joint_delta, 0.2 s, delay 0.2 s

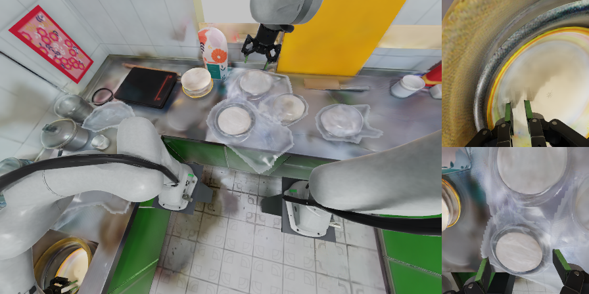R joints 5 4 22 -119 11 129 27, 509 -7 458, 2 21 -98, -9 -97 -21, 88. L joints 118 81 39 -62 -51 128 34, -583 751 70, -1 -1 -100, 78 62 -1, 21. Camera -91 10 924, 37 14 -92, 16 -98 -9

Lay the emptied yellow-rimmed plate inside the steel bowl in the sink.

L496512501507504507489499
